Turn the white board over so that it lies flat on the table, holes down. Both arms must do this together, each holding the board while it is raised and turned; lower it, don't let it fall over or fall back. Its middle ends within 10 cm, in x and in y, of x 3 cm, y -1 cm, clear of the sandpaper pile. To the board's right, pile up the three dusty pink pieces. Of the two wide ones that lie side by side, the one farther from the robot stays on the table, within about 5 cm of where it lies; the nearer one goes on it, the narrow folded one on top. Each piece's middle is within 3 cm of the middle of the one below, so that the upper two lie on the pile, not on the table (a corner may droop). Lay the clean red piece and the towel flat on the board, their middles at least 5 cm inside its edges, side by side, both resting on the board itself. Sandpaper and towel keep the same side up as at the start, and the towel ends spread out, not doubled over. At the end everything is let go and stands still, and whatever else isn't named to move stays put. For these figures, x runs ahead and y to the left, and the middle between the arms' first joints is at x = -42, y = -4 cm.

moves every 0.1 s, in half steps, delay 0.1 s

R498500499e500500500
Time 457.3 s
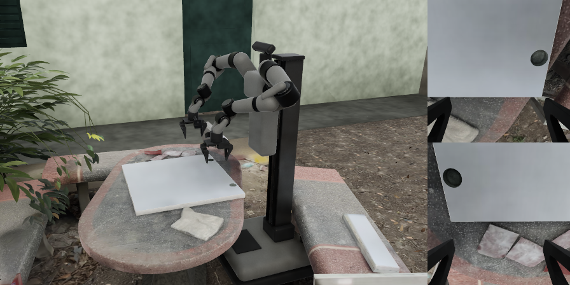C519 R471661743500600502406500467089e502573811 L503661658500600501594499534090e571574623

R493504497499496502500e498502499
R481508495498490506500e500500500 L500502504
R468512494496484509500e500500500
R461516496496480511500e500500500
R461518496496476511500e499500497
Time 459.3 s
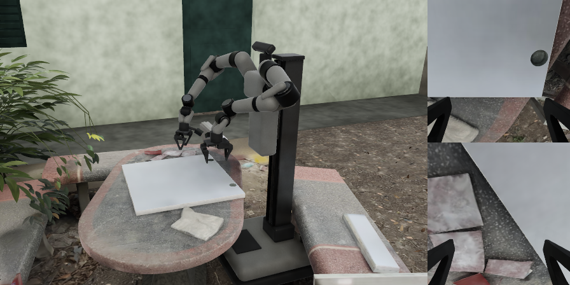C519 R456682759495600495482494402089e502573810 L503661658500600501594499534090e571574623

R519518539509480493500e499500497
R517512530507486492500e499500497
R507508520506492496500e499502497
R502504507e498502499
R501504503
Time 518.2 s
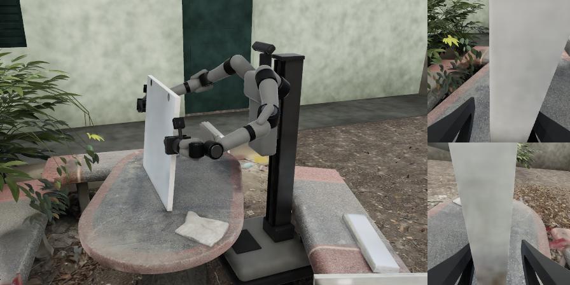C519 R415621725519511402403490480044e488593798 L455624623453513587588508546044e555597624

R499514504 L491498490499492502500
R499514504 L489496489499492502500
R499514504 L489496489499492502500
R499512504 L491496490499492504500
R499510502501500498460 L492496493499494502460
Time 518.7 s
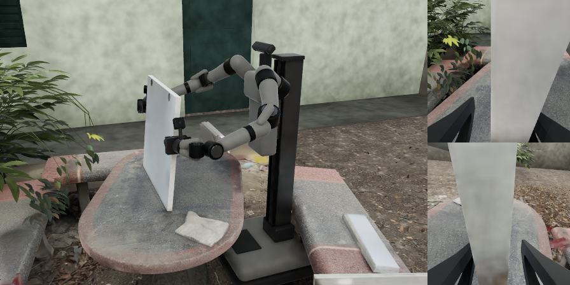C519 R415622725519511402402491480044e489594798 L454623623451513586587508548044e555597624

R499504504500500500460 L496498494499496502460
R499502502500500500471 L497498497502498501471
R502502501500500500475 L497500497502498501476
R502502501500500500475 L497498497500498500476
R502502501500500500475 L500498496500498500476
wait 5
L496498499
hold
hold
L500500496
L500500496
L497500497
hold
L500500496
R501490498 L500488496
R500478500 L499474497
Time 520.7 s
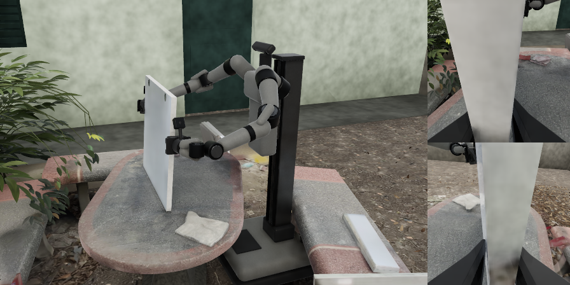C519 R414623725518512402402491481026e489593799 L454623623451513586587509548025e555597624

R500470500 L496468499
R496464499 L496462494
R494464498 L494462493
R493466497 L491464495502498507490
R491466496 L489464494502498507490
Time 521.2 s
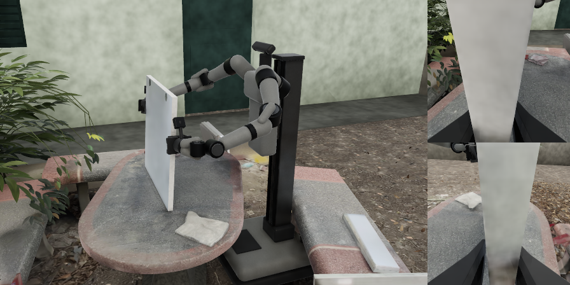C519 R416623726519513403402493480026e489592800 L455623623452515586588506548026e556595623

R491468496 L489464494502498507490
R491468496 L489462496502498507490
R491468496 L491462496501498509490
R493470497496500505490 L491466495499498508490
R493472497496500505490 L491468495500498506490
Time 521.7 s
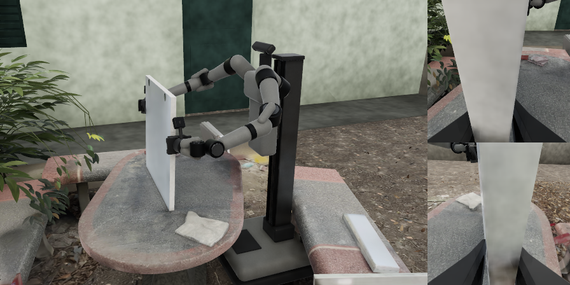C519 R416622726519513403402494480026e489592800 L455623623451514586587505548026e556595623

R494494498496500500490 L495490496503498503490
R496516499497500497490 L497514497506498500490
R500516504499502487490 L503514499512498492490
R506514507498502478490 L510508502516500485490
R514514508497502469490 L519510507523500479490
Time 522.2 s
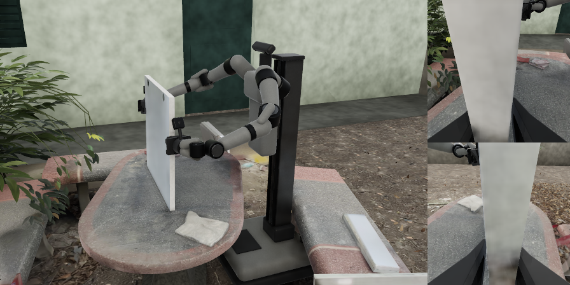C519 R416622725520510403402501480026e489592800 L455623622450511586586499550027e556596623

R517514511498502465490 L524510511524502477490
R518518513499504463490 L523516513526502476490
R517520513498504465490 L523518513528500476490
R515522510496506466490 L523520513528500476490
R514524509494508466490 L524524511527498478490
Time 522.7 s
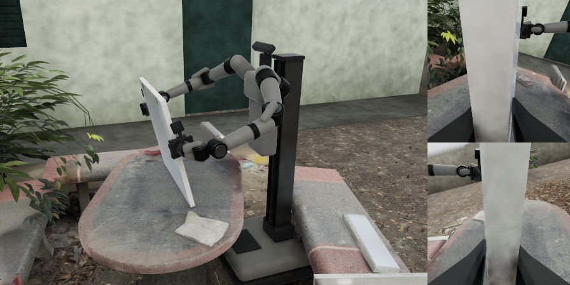C519 R420623727520500402406527480025e491591802 L458623623449501586582472549027e560594622

R514526509494510466490 L523526513529496481490
R512528509493512467490 L524530516529494481490
R510534508493514467490 L520534514527494480490
R509536505494514470490 L520538514527494480490
R509542504496514471490 L518544513524492481490
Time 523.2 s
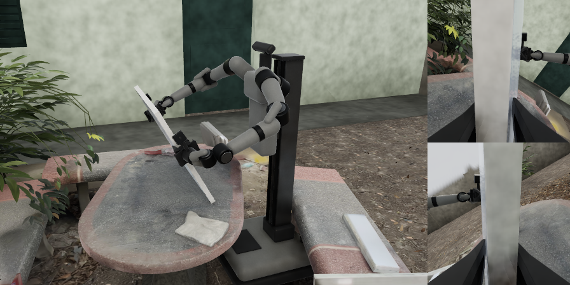C519 R423630728508489401417554487026e494592806 L461630624439490578570446548028e565594622

R509546504496516471490 L518548515524492481490
R507554503498516471490 L517556517524490481490
R509560504501516470490 L516562519523490479490
R509568504503516469490 L516570519520490475490
R510572502507514471490 L514574518516492474490e512526502
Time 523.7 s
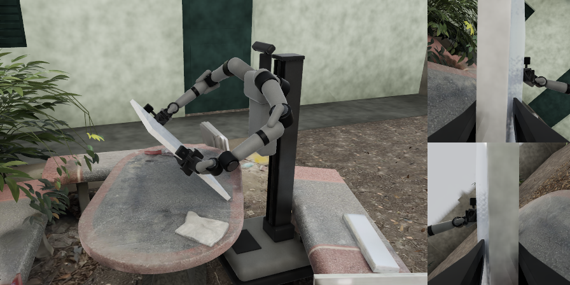C519 R424643729490489401433574499029e496595807 L462643624426491567550426545030e568597622

R506572500512514475490 L513576518512490475490e509524504
R503572499515514478490 L511576515507490475490
R503570499519514479490 L510572514503492475490
R502570501520514482470 L510572512498492476490
R504568501523510485469 L510570512497494475490
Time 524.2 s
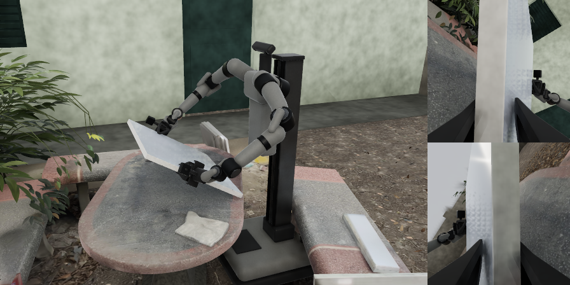C519 R424658730477505403448584516033e497597807 L462658624418505557528416547033e569600622

R506566502523506485468 L510568512495498474490
R505562504524504488473 L512564513492500476473
R502556505525504490472 L512558513489500479472
R500550504526504495477 L512552513488502481477
R500550504526502495476 L510554514488504481476
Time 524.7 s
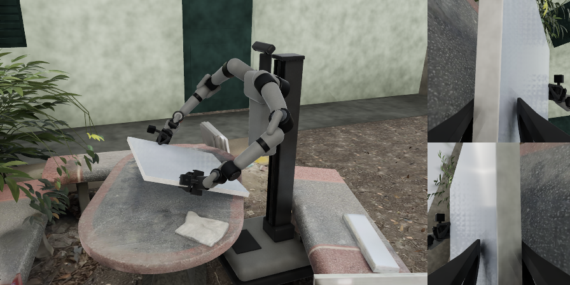C519 R424674731472528408462585538038e496600805 L464674623418528549503416554038e567602623

R506556507524500492487 L513556516489504479487
R508558507524500492487 L517560517490506477487
R512558507524498492491 L521560519491508478490
R514556508525496490490 L521558519491508478490
R512544507520494493489 L516546519494510483489
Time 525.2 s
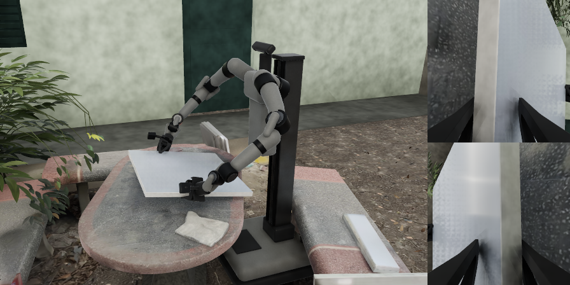C519 R426686732473546415471580552040e495601803 L466686623424546545486420559040e564603624

R511534504515494495490 L514536518496510488490
R507522505509494499514 L511522515496510494514
R502514505506494502500 L511514511496510499500
R500506511501496503507 L512508507501508503506
R503500510 L514504508503510503495
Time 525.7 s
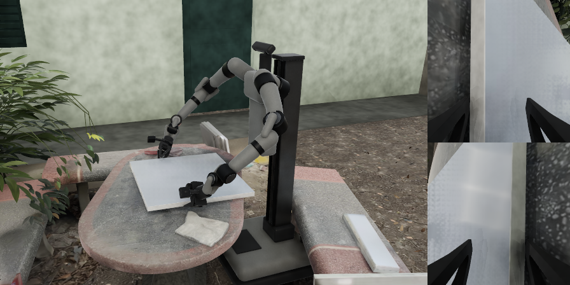C519 R424688734474551418471577557053e494602801 L465686620425550543484423562052e562604624

R513514528503496497500 L540530500502510494500
R526534550507496492500 L561544497504510489500
R527530564507496492500 L569538488502508488500
R524518573509496493500 L568522483502508490500
R525498565509496493500 L565502486502510490500
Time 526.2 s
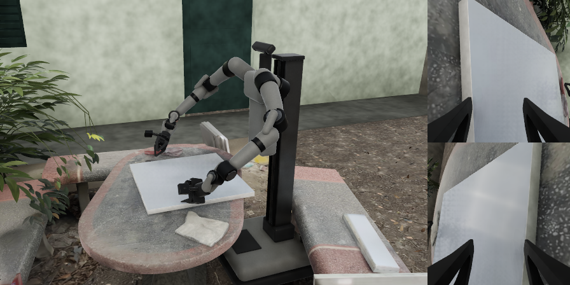C519 R421682740474548416470578554050e494598803 L467681613424548544486422562049e563600623

R526482555507496494500 L559488497504510491500
R530498533505496493500 L550506510503508493500
R535528522505496491500 L540532524504508491500
R539548515506496489500 L542554531504508489500
R540550509506496489500 L540554535506510489500
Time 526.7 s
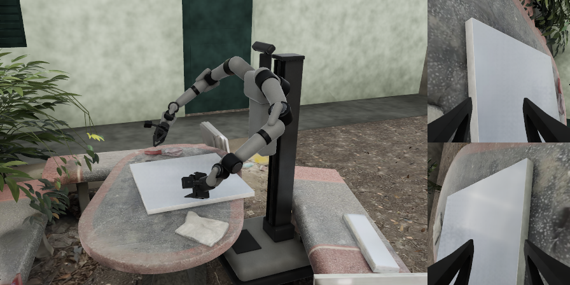C519 R418673747472548417468577555050e496592807 L470672607424549542486424563049e567595622

R540548509506496489500 L539554532504510489500
R539548510506496489500 L539554532504508489500
R529536507505496491500 L531542525504506491500
R513518505 L517520511
R503506503 L507506505
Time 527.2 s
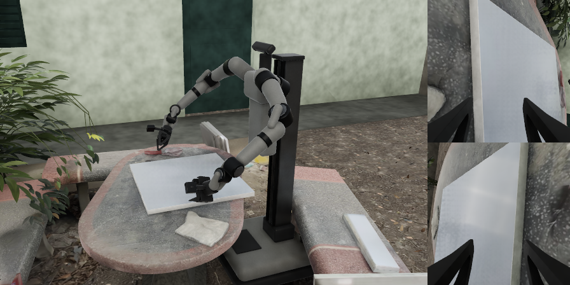C519 R423679747476551417471578556050e496593807 L475679611427551546485423561049e567596622

R500504506 L504504501
R500504504 L504502501
hold
hold
hold
